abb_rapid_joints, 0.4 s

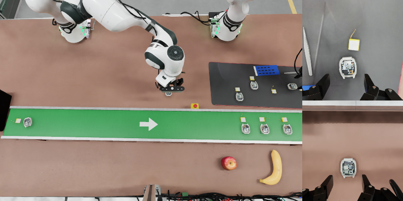R joints 50 55 8 -63 -8 119 59, 430 113 78, 0 0 -100, 1 -100 0, 58. L joints 12 20 28 -130 -21 147 -34, 402 883 66, 2 -1 -100, 100 0 2, 67. Camera 859 22 1055, -33 -1 -94, 0 100 -2
T_ROB_R: MoveAbsJ [50.1,54.9,8.3,-63.5,-7.6,118.7,58.9], vmax, fine, tool0;
T_ROB_R: g_MoveTo 58.3;
T_ROB_L: MoveAbsJ [11.8,19.7,27.7,-130.2,-20.8,147.3,-33.6], vmax, fine, tool0;
T_ROB_L: g_MoveTo 66.9;

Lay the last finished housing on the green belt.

T_ROB_R: g_MoveTo 58.6;
T_ROB_L: MoveAbsJ [10.6,21.3,29.1,-128.9,-20.5,146.3,-34.8], vmax, fine, tool0;
T_ROB_L: g_MoveTo 66.5;
